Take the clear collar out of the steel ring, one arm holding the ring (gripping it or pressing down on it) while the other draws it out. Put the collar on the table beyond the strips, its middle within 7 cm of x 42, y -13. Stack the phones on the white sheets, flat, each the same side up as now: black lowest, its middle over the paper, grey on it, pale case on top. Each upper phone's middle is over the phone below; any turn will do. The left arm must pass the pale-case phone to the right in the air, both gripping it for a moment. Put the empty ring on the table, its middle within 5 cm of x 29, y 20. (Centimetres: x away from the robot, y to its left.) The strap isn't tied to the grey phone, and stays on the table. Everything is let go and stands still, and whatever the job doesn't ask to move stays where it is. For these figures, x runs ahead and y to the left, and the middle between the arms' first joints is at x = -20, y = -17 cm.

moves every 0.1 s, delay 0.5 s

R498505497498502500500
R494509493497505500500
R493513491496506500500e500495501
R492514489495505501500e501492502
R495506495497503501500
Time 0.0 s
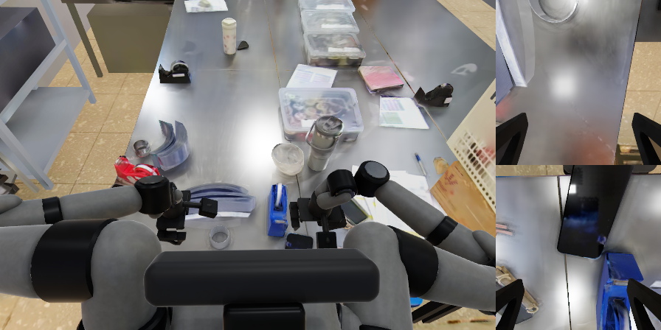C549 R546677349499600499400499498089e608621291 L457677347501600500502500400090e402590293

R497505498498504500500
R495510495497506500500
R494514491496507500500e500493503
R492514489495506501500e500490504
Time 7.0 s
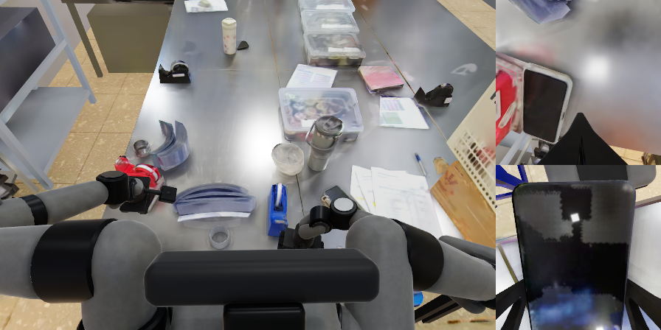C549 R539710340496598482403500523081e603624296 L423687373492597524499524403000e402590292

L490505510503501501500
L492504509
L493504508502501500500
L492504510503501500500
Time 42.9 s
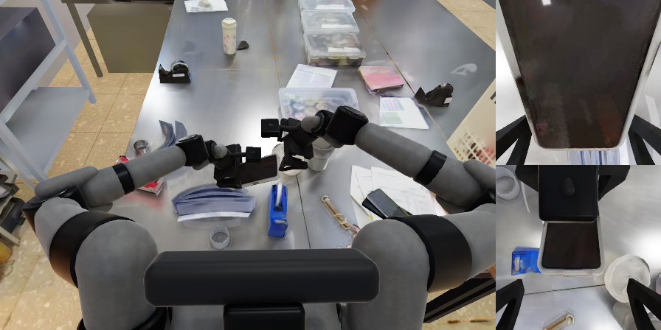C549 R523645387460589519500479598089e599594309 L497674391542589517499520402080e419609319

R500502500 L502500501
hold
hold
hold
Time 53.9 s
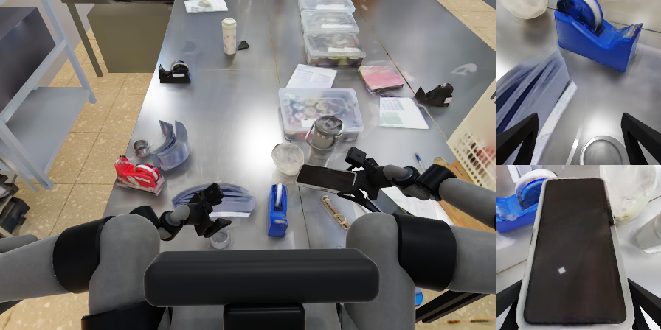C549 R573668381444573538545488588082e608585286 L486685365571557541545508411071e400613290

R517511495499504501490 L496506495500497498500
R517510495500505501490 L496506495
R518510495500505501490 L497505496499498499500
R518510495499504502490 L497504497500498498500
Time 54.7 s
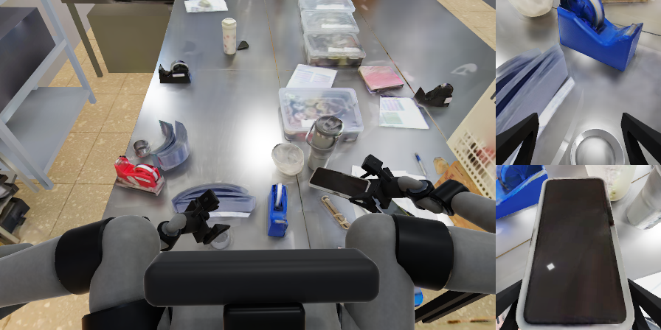C549 R583674379444570544554491583082e609587286 L485687362572553546550506414071e399614288

R515511494499504502490 L497504496
R516511495499504502490 L497506496500498499500
R515510495499503502490 L497505497
R514511495499503502490 L498504496500498499500
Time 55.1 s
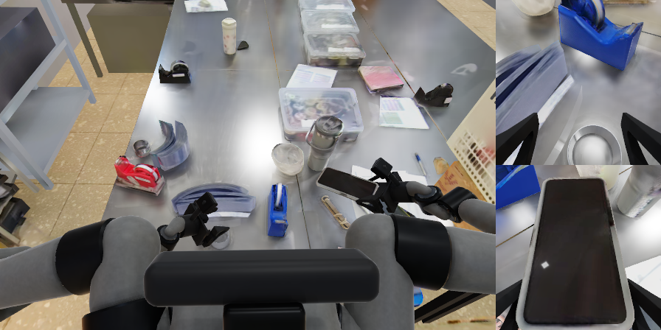C549 R590677379445568548559491580082e609588286 L484688361572551547552505415071e399614287

R513511494499503502490 L497504496
R512511494499504502490 L497504496500499499500
R513511494499504502490 L497504497
R514511494500503502490 L497505497500499499500
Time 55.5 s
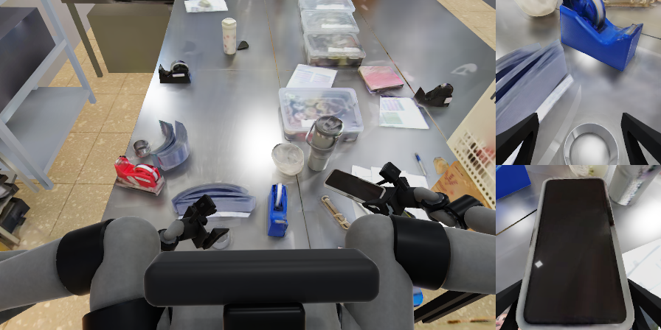C549 R596680378447567552564492576082e609590286 L484688360572549549554504416071e399615286

R514511494500503502490 L498504497
R513511494499503503490 L498504497500498499500
R512511494499503503490 L498504497
R513512494499504502490 L497505496
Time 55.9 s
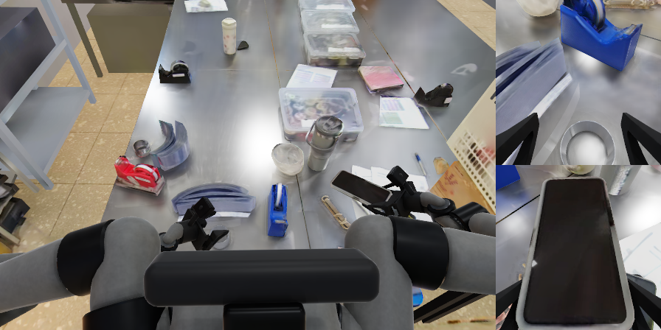C549 R601682377448565556568493573082e609592286 L483689359573547550556503417071e399615285

R513511494499503502490 L497504497500499500500
R513510495500503502490 L497503497
R514509495500503502490 L498504497500499499500
R514508497500503502490 L498504497
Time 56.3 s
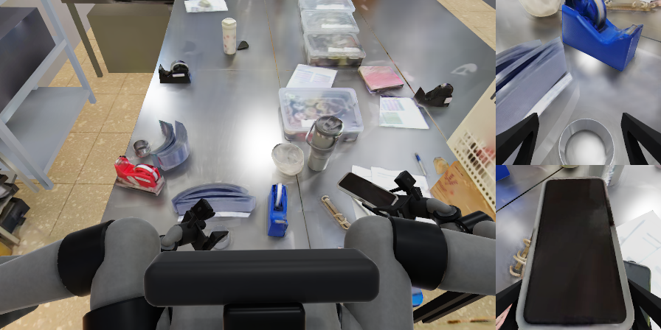C549 R606685376449563558572495569082e610594287 L483690359573546551557502418071e399616285

R514508497500503502490 L498504497500499499500
R513508497501503502490 L498503497
R512509496501503502490 L497504497500499500500
R513509496500503502490 L498504497
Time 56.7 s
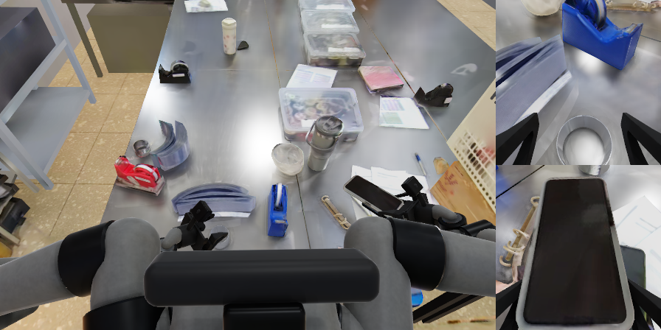C549 R611689375450562561576496565082e610597287 L483690358573545552558502418071e399616284

R513509496500503502490 L498503498501499500500
R514507497500503502490 L498503497
R513508497500503502490 L498504497500499499500
R513508496501503502490 L498504497
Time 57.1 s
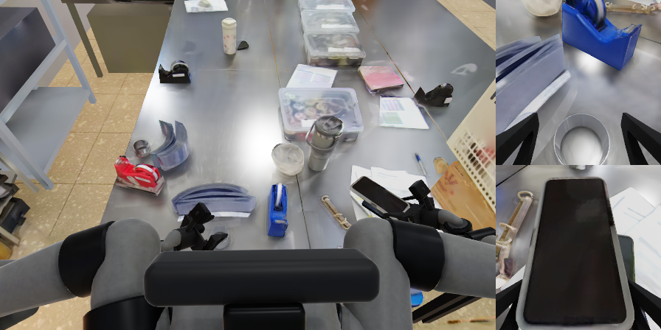C549 R617692374452559565579497561082e610601287 L482691357573544553559501419071e399616284

R512509496501503503490 L498504498
R511511496500503502490 L498503498500498500500
R510512496500502502490 L498503497
R509513497500502502490 L499503496500499499500
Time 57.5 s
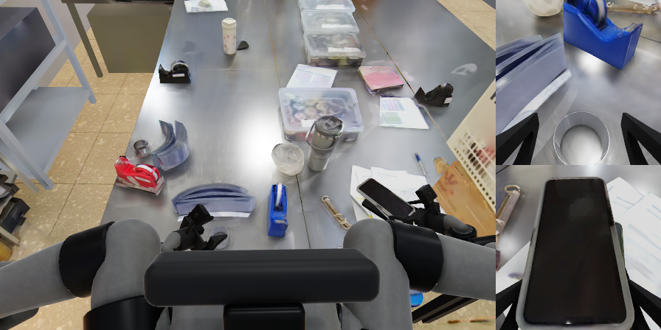C549 R623694374454557568582498557082e610605288 L482691357573542554560501420071e399617284

R509513497500502502490 L499503497
R506511497 L498504498
R503513497 L498505498500499499500
R500515498 L499504497
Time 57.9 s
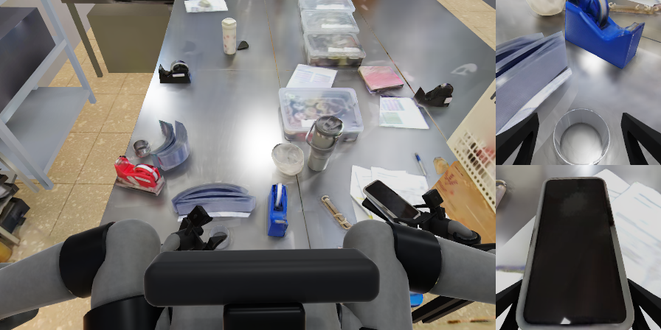C549 R627697373456556570585500553082e609610288 L482692356572542556561501421071e399617283

R498513497 L499505498
R498508497499500500514 L499504499
R500503497499500500509 L499505499501499500500
R500501498500499500508 L501506499
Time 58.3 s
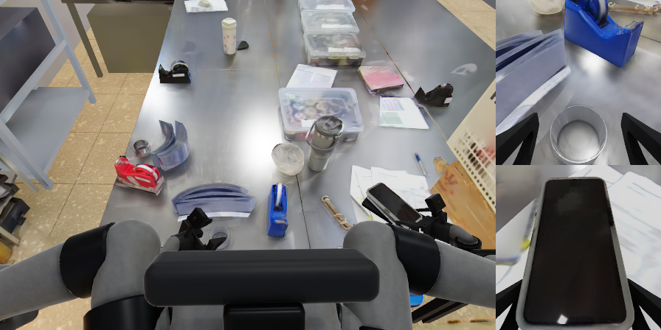C549 R630702373457554572586500551082e608616288 L481693355572541556562500421071e399618283

R501502497 L502506499
R501503497 L502506500
R501504496 L501505500
R502498494 L501503500
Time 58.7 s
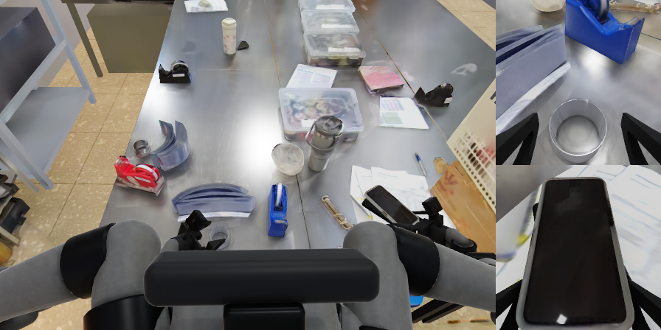C549 R629704373456554572586501551088e608618289 L481695354571541557562500422071e399619283

R502492493
R503489494
R501489495
R499491496
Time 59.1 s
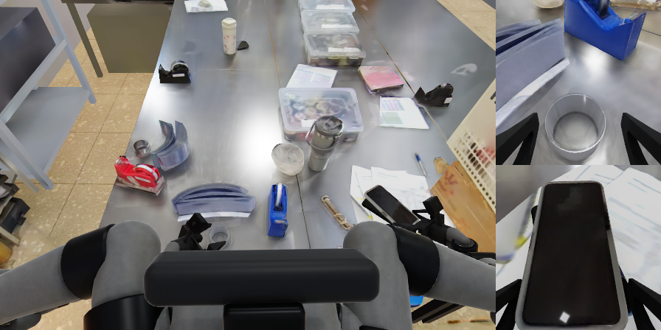C549 R630703373457554573586500551089e608617288 L481697354571541557563499422071e400620282

R499491497
R500490498
R499491498
R499492498
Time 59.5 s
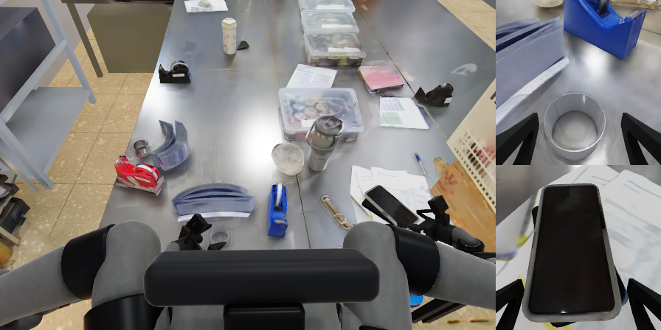C549 R631700371457554572586500551089e609614288 L481697354571541557562499422071e400621282

R499493499
R500494499
R500494499
R499495499
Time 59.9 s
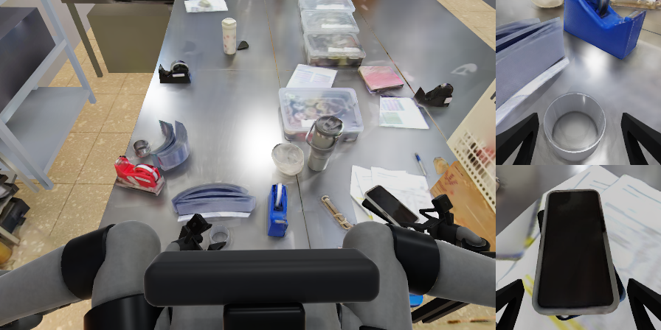C549 R631696370456554572586501552089e610610287 L481697354571541557562500422071e400621282

R498496499
R498495500
R498495499
R499495499
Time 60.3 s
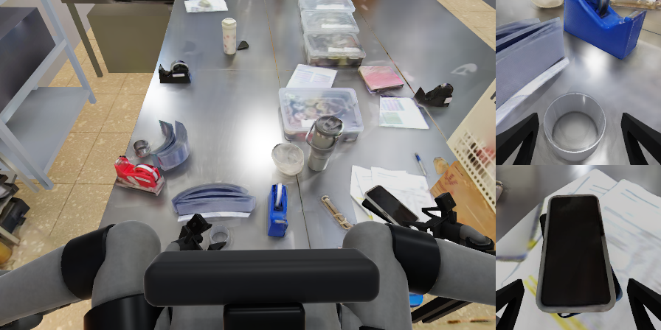C549 R632694370457554572586501551089e610608287 L481697354571541557562500422071e400621282

R499495499
R498495500
R498495500
R499495499
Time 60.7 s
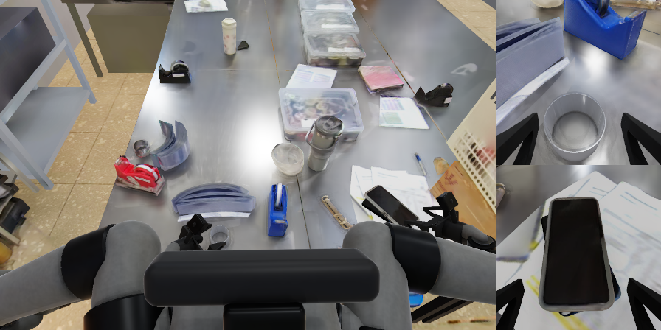C549 R632692369456554572586501552089e610606287 L481697354571541557562500422071e400621282

R499496499
R499498500
R498499500
R498500500
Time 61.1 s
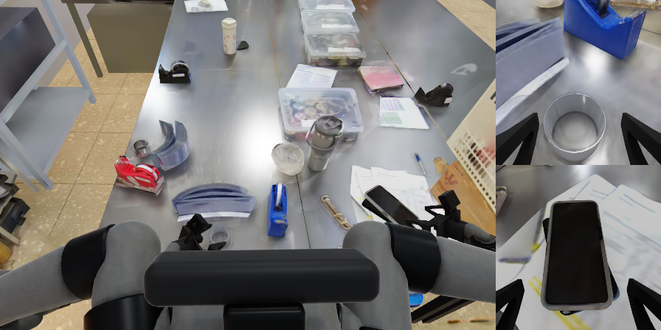C549 R632690369456554572586501552089e610604286 L481697354571541557562500422071e400621282

R498500500
R498501500
R498501500
hold
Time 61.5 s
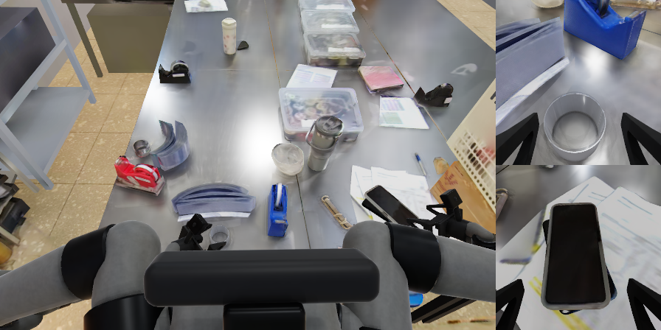C549 R632689369456554572586500552089e610603286 L481697354571541557562500422071e400621283

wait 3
R494500499499499500481 L500503501
R488499498499497500481 L500506501500499499500
R486498499500496499491 L501508501
R488498499500496498500 L502509500499499500500
R488499498500497499500 L502508501500498500500
R490499498500497499500 L501506501
R490499498500497499500 L501507499
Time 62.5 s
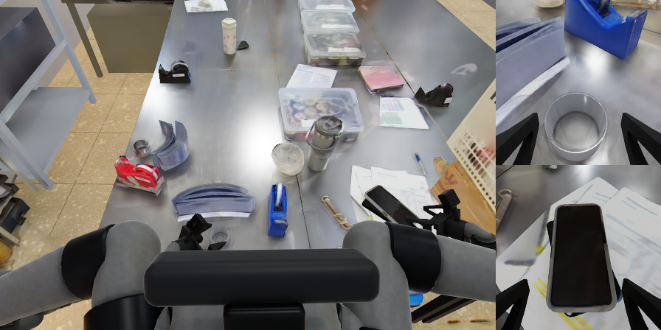C549 R629689369454554571585502553069e610602286 L481698355571540558563500422071e400622283

R489499499500497499500 L501506499
R487499499500496499500 L501505500
R487499498499496499500 L501506500
R488499499500496499500 L501505500
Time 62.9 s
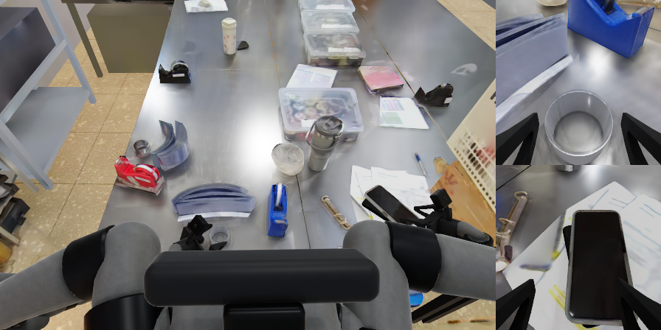C549 R623689368451554568582501558070e610600286 L481701355570540559565500424071e401625283

R489499499500497499500 L502505499499499500500
R488499498500497499500 L502505499
R489499498499497499500 L501505499
R491499499500497498500 L500506500
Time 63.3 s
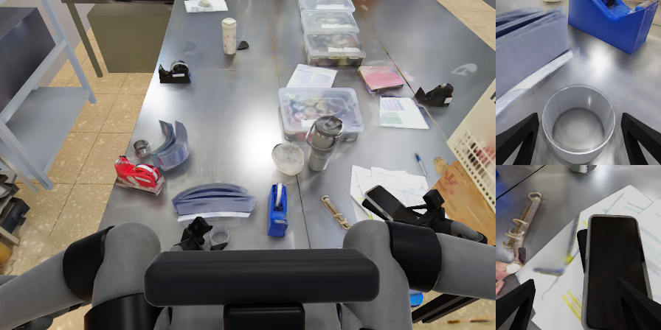C549 R616689367447554565578501563070e610598286 L481703356570540560565500424071e402627283

R490499499500497498500 L501505500
R487500498499496499500 L502505499
R487499498499496499500 L502505499e501507495
R488499499500497499500 L501505499e501507495
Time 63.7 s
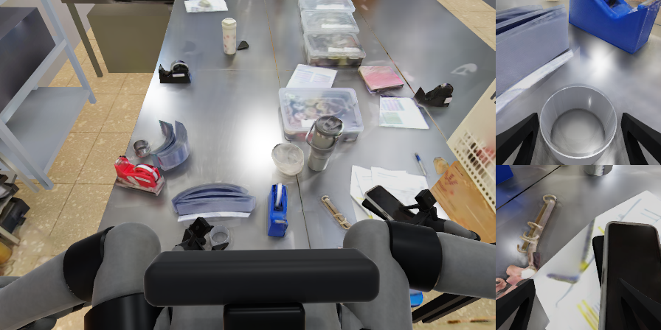C549 R611688367444554562575502566070e610597285 L482704356570540560566499424071e402628283

R488501498499497499500 L503506497
R488501497499496499500 L505505496
R491500498499497499500 L504505497
R492500498500498499500 L503504497
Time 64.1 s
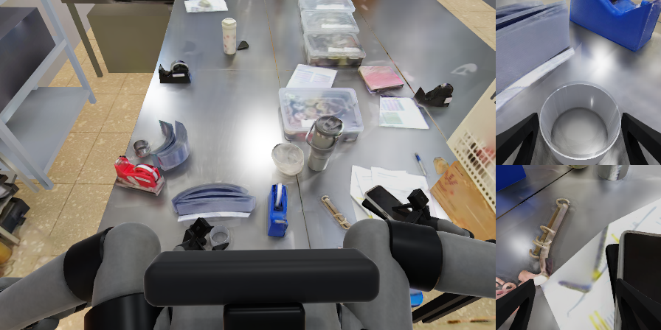C549 R605687366440555559571501571070e610596285 L481705358568540562567501426071e403630282

R489501498500497499500 L503504498
R487501498499496499500 L503505498
R487500499499496499500 L503504499
R488500499500497499500 L502504499
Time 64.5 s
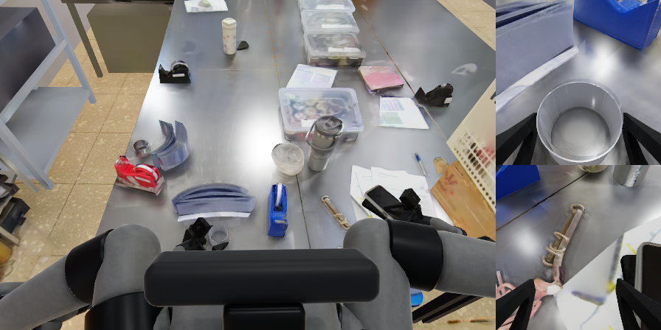C549 R600687365438555556567501574070e610595285 L482706358569539561566500425071e404632282

R488501498499497499500 L502504499
R488501497499496499500 L502504500
R491500499500497498500 L502504499
R491500499500497498500 L501503499499501500460
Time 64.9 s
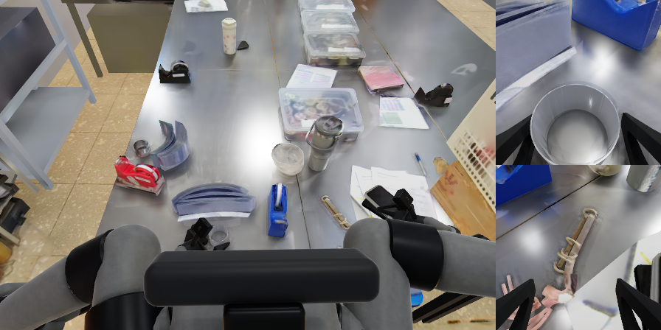C549 R594687365435555552563501578070e610594285 L483706358569539561566500425071e404633282

R489500498499497499500 L501503498499501500460
R488500498499497499500 L501502498499500500460
R488501498499497499500 L500503497499500500460
R488501498499496499500 L501503497499500500460
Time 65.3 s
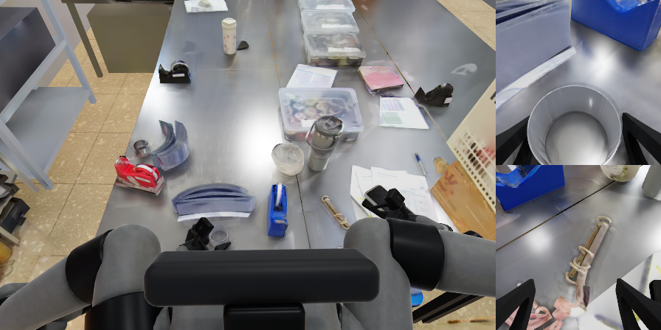C549 R588687364432555548558500581070e610594285 L484707359569539561566500425066e405633282

R488501498500496499500 L500502497
R486501498500496499500 L500502498
R489501499 L500502499
R490501499499498499500 L500502499
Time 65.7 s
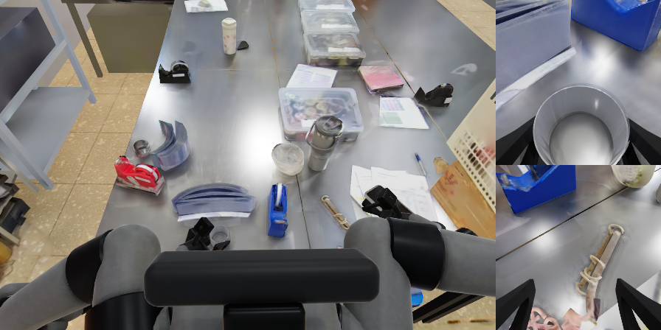C549 R583686363430556544554501584070e610593285 L484707359569539561566500425061e405634282

R488501499499497499500
R486501499500496499500
R485501499500496499500
R486502499500496499500 Le499503495
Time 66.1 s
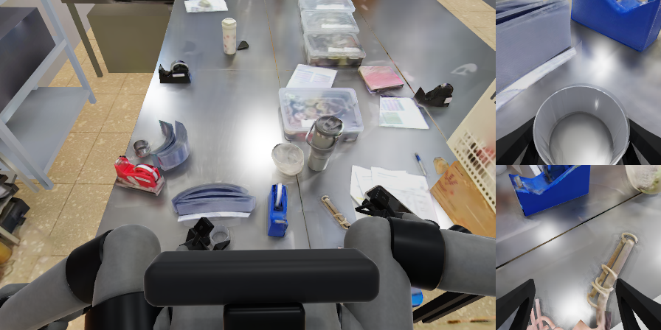C549 R578686362428556541550500587070e609593285 L484707359569539561566500425061e405634282

R486501499500496499500 Le499503495
R486501499499497499500 L500502497
R489500500500497499500
R489501500500497500500
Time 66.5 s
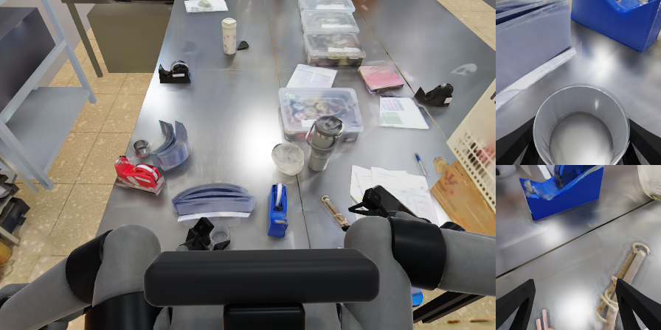C549 R572686361426557536545500590070e609593285 L484707359569539561566500425061e405634281

R487501499500497499500
R484501499500496499500
R485500500500496499500
R487501499500496499500
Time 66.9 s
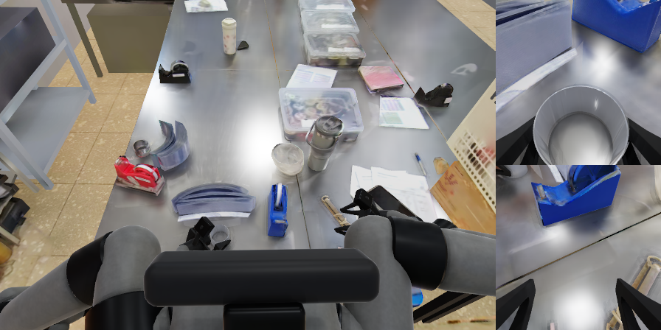C549 R567686361425558533540500592070e609593286 L484707359569539561567500425061e405635281

R486500499500496500500
R485501499500496500500
R488501499500497499500
R488500500500497499500 L500500498500501500490
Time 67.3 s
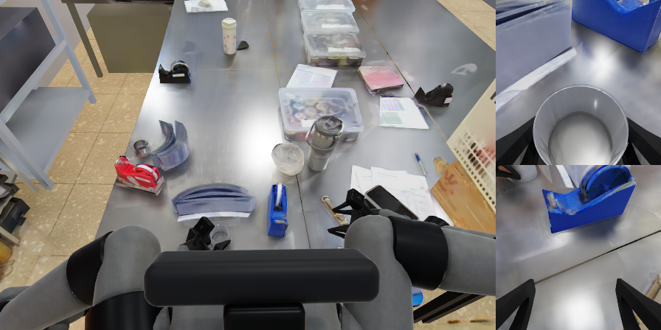C549 R561686360424558528535500594070e609594286 L484707359569539561566500425061e405635281

R487500499499496499500 L500500497500503500490
R485501499500496499500 L500500497500503500490
R485500499500495499500 L500501498500503501490
R485501499500496499500 L500501498500503501490
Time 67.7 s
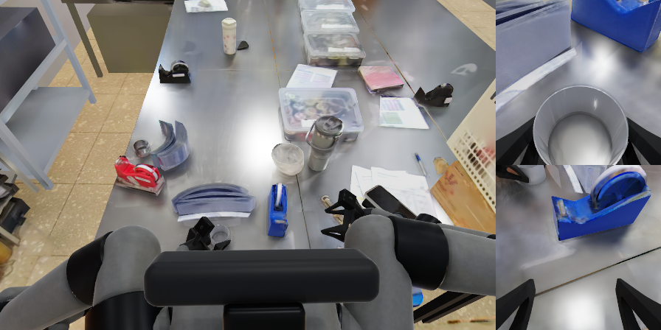C549 R556685359422558525530500595070e609595287 L484707359569539561566500425061e405635281

R485500499500496500500 L500501498500503501490
R485500499500495500500 L500501498500503501490
R489501499499496499500
R488500499500496499500 L500501499500502500490
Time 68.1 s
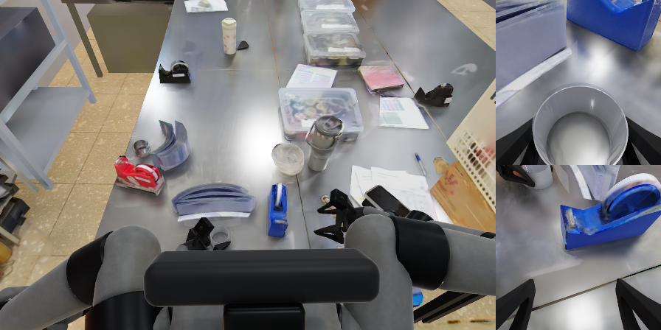C549 R550685359422559521526500597070e609596287 L485707358572539558563499423061e404634281

R486499499500496499500 L500501498500503500490
R485500499500495499500 L500501498501503501490
R485500499500495499500 L499501499501503501490
R485501498500496499500 L500501499
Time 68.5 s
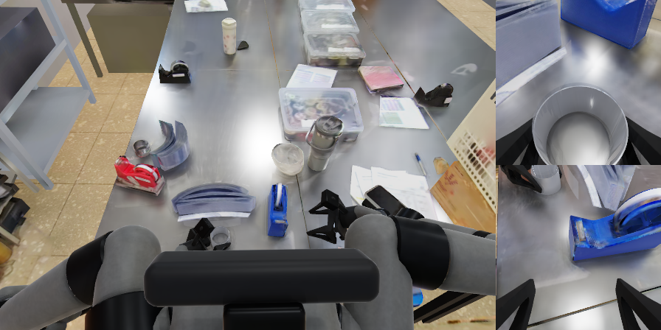C549 R545685358421559516521501598070e609598288 L485707357573539556561499421061e404634281

R485500498500496500500 L499501499500502500490
R485499499500495500500e501512501 L500500498500502500490
R489500499499496499500e501510500 L499501499500502501490
R488503497499496499500 L499501499
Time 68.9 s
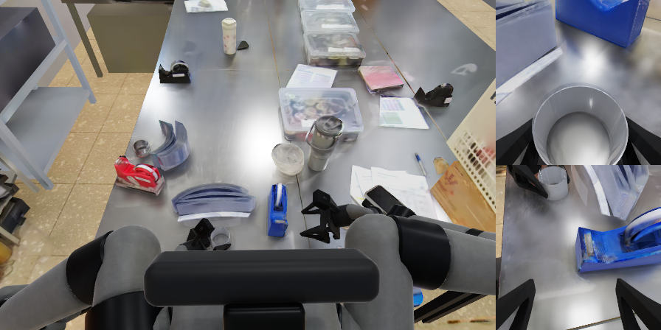C549 R539685357420559512515500599070e609600289 L485707356575539554558500419061e404634281

R488506495498496499500 L500501499500502501490
R484503496499496500500 L500501499500503501490
R484502497500496499500 L500501499
R485502497500495499500 L500501499500502500490
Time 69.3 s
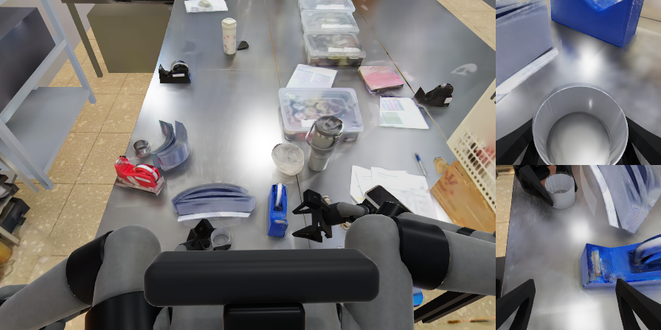C549 R533683358419559509510499599070e609603290 L485707356576538552557500418061e404633281

R485501497499495500500 L500501498500502500490
R485501498499496500500 L500501498500502501490
R488501499500496499500
R487501498500496499500 L500501498500502501490
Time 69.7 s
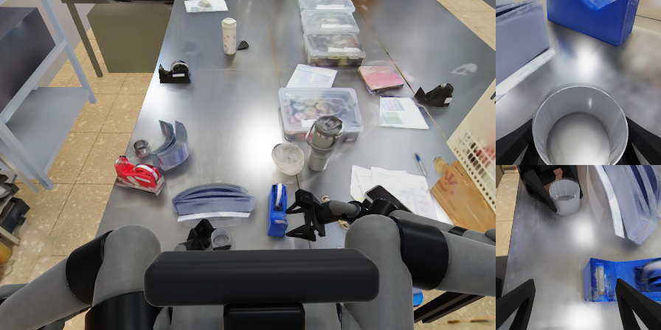C549 R528685356420560505505500600070e608606291 L486707355577539550555500416061e404633281

R487502498500496499500 L500501498500503500490
R484502497500495500500
R485502497499495500500 L500501498500502500490
R485502498499496499500
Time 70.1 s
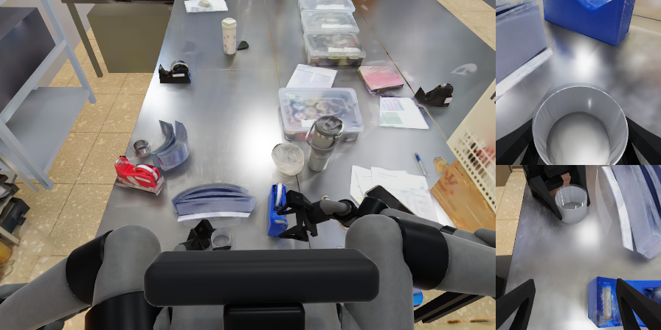C549 R523685355420560500500500600070e607610293 L486707355578539549553500415061e404633281

R486502499500496499500 L500500498500503500490
R486502499500496499500 L500501497500503500490
R489502499500497499500 L500501498
R489503499500497499500 L500501498500502500490
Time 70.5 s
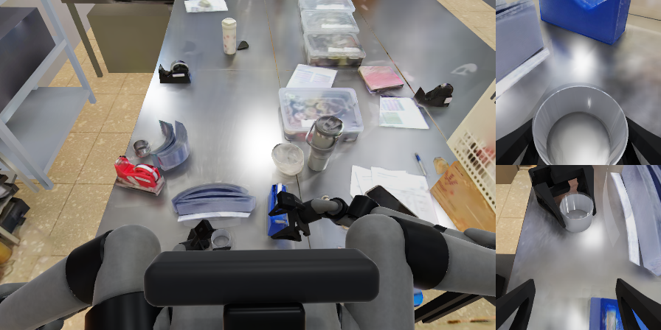C549 R517685354420559495493500600070e606613295 L486707354579539547551500414061e404633282

R488503498499496499500 L501501498
R486503498499496499500 L500501498500502500490
R486503499500496499500 L500500498500503500490
R487504500500496499500 L500501498
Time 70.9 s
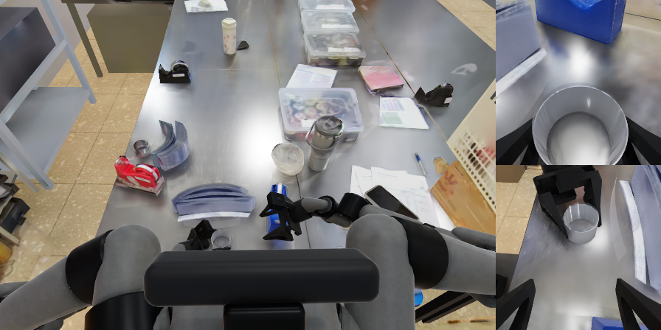C549 R511685354421560491488500599070e604617297 L486707354581539545549500413061e404632282

R488505500499496499500 L500501498500502501490
R489505500499496498500 L500501498
R491505500500497498500 L500501498500502500490
R490504500500497499500 L500501498500503500490
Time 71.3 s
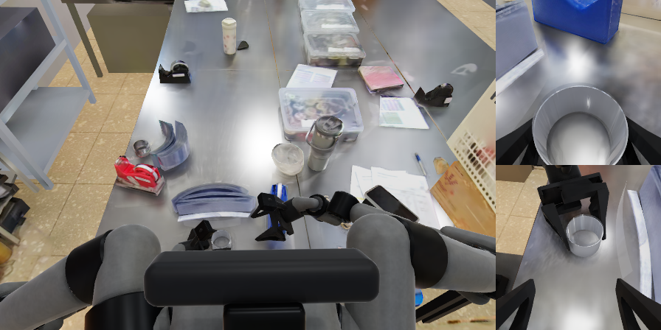C549 R504685352421560486482499598070e602621299 L486707353582538543547500411061e404632282

R490506500499497499500 L500501498
R489506500499497498500 L500501498500502501490
R489505500500497498500
R489504500500497499500 L500501498500502500490
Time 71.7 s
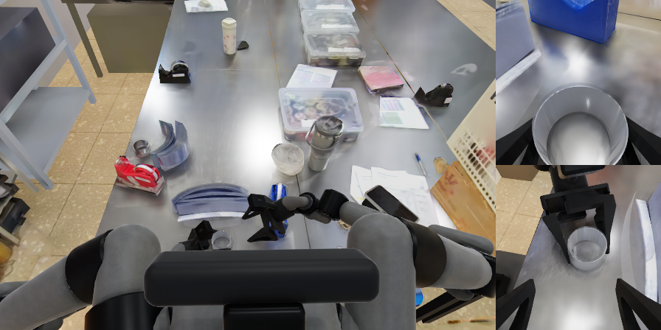C549 R499685352422560482477499597070e599625302 L487707353582538541545500411061e404632282

R491504500499497499500 L500501498
R493505500499498498500 L500501499500502501490
R494505501500498498500 L500501499
R494505501
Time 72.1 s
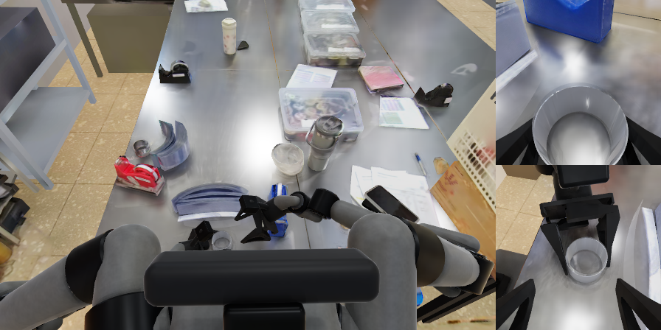C549 R494686351423560478472499596070e596628304 L487707352583538540543500410061e404632282

R495505501499498499500 L499501499500502500490
R498504501
R500506501 L500501499
R500507501
